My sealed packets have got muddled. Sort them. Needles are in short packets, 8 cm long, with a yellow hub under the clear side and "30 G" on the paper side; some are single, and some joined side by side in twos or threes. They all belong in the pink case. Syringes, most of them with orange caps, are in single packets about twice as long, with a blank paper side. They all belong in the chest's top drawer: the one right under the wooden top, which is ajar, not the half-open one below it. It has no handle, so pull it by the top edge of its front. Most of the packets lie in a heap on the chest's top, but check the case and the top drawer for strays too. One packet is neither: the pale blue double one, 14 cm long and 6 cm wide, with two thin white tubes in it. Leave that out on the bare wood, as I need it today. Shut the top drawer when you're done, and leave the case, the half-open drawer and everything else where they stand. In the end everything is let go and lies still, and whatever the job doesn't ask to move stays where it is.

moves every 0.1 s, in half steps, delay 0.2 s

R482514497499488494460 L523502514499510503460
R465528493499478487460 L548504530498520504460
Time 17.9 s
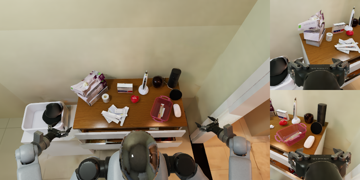C559 R621770357467558575591499541102e623733215 L390771348528559576594500466102e398736207

R435554488498460478460 L590508553495540508460e420444564
R411570483496446470467e539450530 L616512570494552510472e397430601
R399576479495440468479e548452546 L628516575493558511483
R398578477494438466489 L629516572493562511492
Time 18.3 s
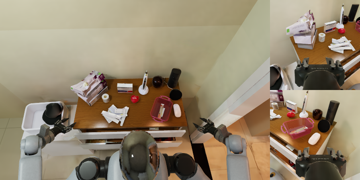C559 R612777356460563567579487559057e626730217 L403772356540561568585503447056e388731216

R399576479495438468500 L625520561491560520500
R397574480495438468500 L615522553490556529500
R403570478494444471500e552496588 L589514536492546526500
R408564478495446473500e549502594 L564510522493534520500
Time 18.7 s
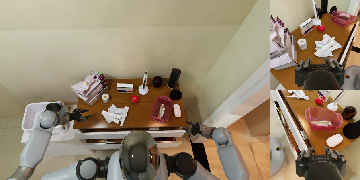C559 R593793352453576546542473587041e636723229 L430776370556571542554508416044e370722248

R432544487498462480500 L555516518492538526500
R452528489498474489500 L569518517491552531500
R477516493500488496500 L560516522491554547500
R491506496 L546516526494552560500
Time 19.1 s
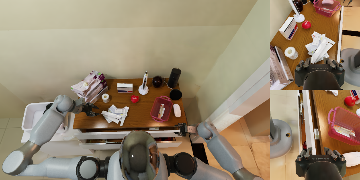C559 R578805349456585529507471595041e645722245 L445780374551584520523510403044e367717278

L538510521495548559500
L521510516495542554500e578412631
Re499512498 L511506510497530539500e566416584
Re499514498 L501504509499518529500
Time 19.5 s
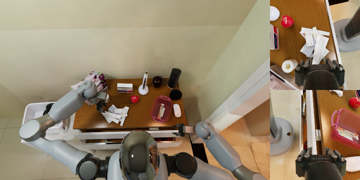C559 R576806349456585528504471596041e646721248 L454783378517599503482506402044e377708312

L496504505498508513500
hold
Le502492499
Le503490501
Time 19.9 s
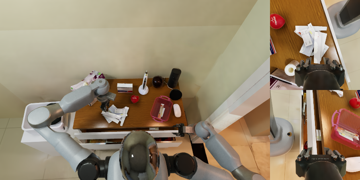C559 R576806349456585528503471596041e646722247 L455784379500600501470501405044e386697323

hold
hold
hold
hold
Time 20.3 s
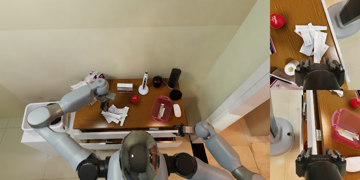C559 R576806348456585528504471596041e646723248 L454784379500600500470501405044e386696323

R498528501 L515524494500502500500
R499556503 L530546487501506502500
R501578497 L533578478498508501500e523496526
R503582498 L530592480498508501500e525498530
R502574496 L510574485
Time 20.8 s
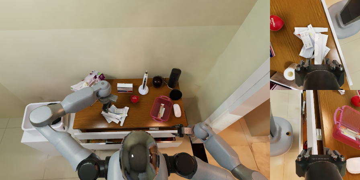C559 R576813349456585529504470595041e647722250 L458790378501600501468502405044e387698325

R502562496 L503552489
R504536475 L501528497500500500494
R504514451 L498514497498500501494e510480506
R502504429e475512419 L500504500500500500488e512470504
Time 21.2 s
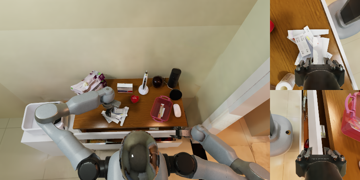C559 R576825349456585528504470595041e648720256 L461803376500600501465501406043e391698329

R500506414e466514404 L497500502501500502488
R500506414 L497500499500498500488
R499506417 L499500498500500500488
R500506426 L497500499500500500494e507482500
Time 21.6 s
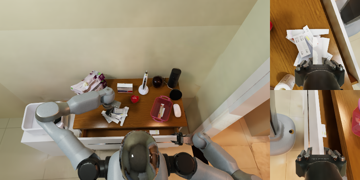C559 R577826337456585529503469595041e643721242 L461805376500600501465501406031e392695329

R500506437e455508429 L500500500500500500494e510478501
R499504463e465524449 L500484500500500500494
R498504485 L500468500500500500504
L501440502
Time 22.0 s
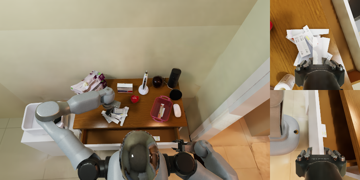C559 R577826325456585528503470595041e636720228 L461804376500600500465500406031e393692329

L503424501e508440479
Re492518491 L502436503e514440480
Re491520489 L498456504
L497482499
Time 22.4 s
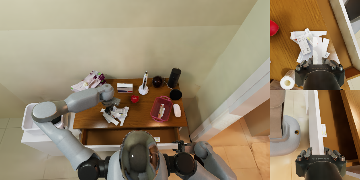C559 R577826324456585528503471596041e634722226 L461792376500600501465501406031e393687326

L501494502
hold
hold
R499474503 L488502479500494500500
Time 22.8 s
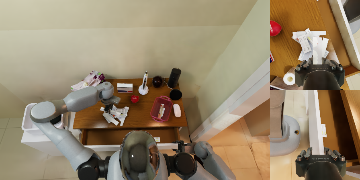C559 R577826324456585528504471596041e633724224 L461789376500600501465501406031e393683324

R500448504 L473504458500488500500
R500402512501492495500 L451512418497478499500
R504370514503484489500 L438516392499472498500e438498404
R501358532506478487500e509520515 L435518378499470498500e466442385
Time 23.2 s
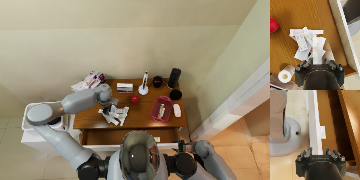C559 R576819323455586525502473596041e632724223 L457789371500600501472501404031e390682319

R500364542508476486500e537522550 L433518375498470501500
R495398566509466483500 L432546389499472503500
R490432578508460479500 L445572400498476501500e498470438
R484462605506448475500 L469604432496486500500e503502510
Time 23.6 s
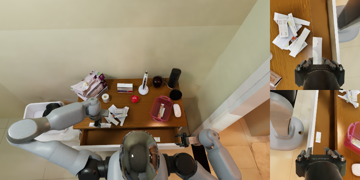C559 R575793328458589518484473595041e636725231 L443793349500600502494502400031e382675299

R477478625505438474500 L487626466
R472490640504436472500 L495638480
R469494647506440471500 L498636492e514564601
R467496648504440472500 L497626495e527558600
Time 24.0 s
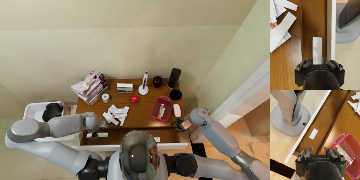C559 R571787347470595506444477580041e649720272 L437815338500600501502501400031e382678301

R469496647502440473500 L495618496
R471496638504446475500 L496586498498500501514
R472496629503452477500 L495556499500500500513e531520552
R478498592501466483500e432448589 L499524505503498501510e536490541
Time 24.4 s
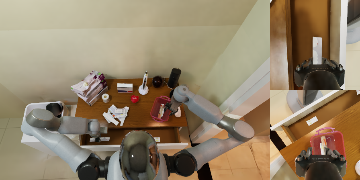C559 R565787375489599499412491546041e641712315 L437840337500600500502500400032e385690319

R488498565503480489500e448444554 L492508498
R500494535503492493500 L497502499
R502494515 Le511492507
R501494506 Le511490507
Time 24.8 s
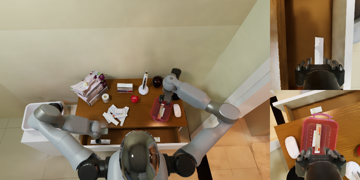C559 R561787391500600498403501524041e629704333 L437845338500600501503501400043e390692326

R500494507 L496498500
R500494507
R500494504
R499496503
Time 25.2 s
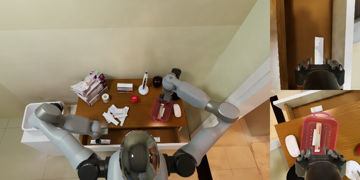C559 R561787392501600498403501524041e628703334 L437845338500600501503501400043e391691327

hold
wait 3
L500472500
L500444500
Re493470497 L500398500e518396452
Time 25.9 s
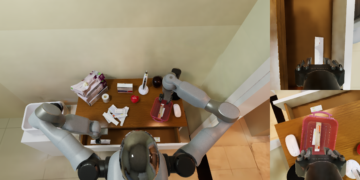C559 R561787392501600499403501524041e628702334 L437844338500600501503501400043e392689325

Re491458496 L501366497e531366428
R504500500 L501352502
L502354499
R505528516500504500500 L517366532500514500500
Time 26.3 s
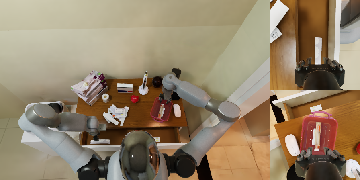C559 R561786392501600499403501524041e627699334 L437822338500600500503500400043e395669314

R509552532500508500500e475472517 L530378561500528500500e566420451
R511584526497508499500e472482524 L543414607504548500500e568454516
R516600519499506498500 L553446632505560501500
R510586506 L556466630503558501500
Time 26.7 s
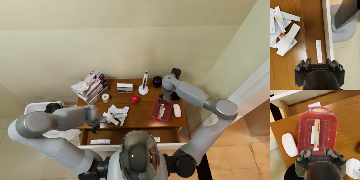C559 R561794396500600499404500527041e625699336 L442796345500600499487499401043e404652301

R507560496 L555470628503554501500
R503530501 L538480596502538499500e522520557
R503520501 L527484568502526499500e508520537
R504508502e491486505 L514492531500512500500
